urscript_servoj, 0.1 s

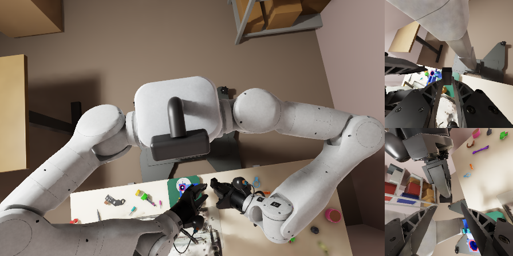R joints -145 54 131 -122 116 25 31, 217 51 237, -37 68 -64, 78 -15 -61, 58. L joints 7 -17 2 -126 -21 -35 -69, 205 89 216, -36 -54 -76, -24 84 -48, 20. Camera 113 18 1047, -16 2 -99, 14 99 0
servoj([-2.5271, 0.9405, 2.2909, -2.1291, 2.0211, 0.4372, 0.5443]) # right
rq_move(76) # right
servoj([0.1233, -0.2932, 0.0275, -2.2075, -0.3667, -0.6082, -1.2047]) # left
rq_move(194) # left

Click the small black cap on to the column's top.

servoj([-2.5423, 0.9554, 2.2960, -2.1343, 2.0294, 0.4254, 0.5270]) # right
rq_move(77) # right
servoj([0.1220, -0.2944, 0.0258, -2.2028, -0.3623, -0.6087, -1.2025]) # left
rq_move(255) # left
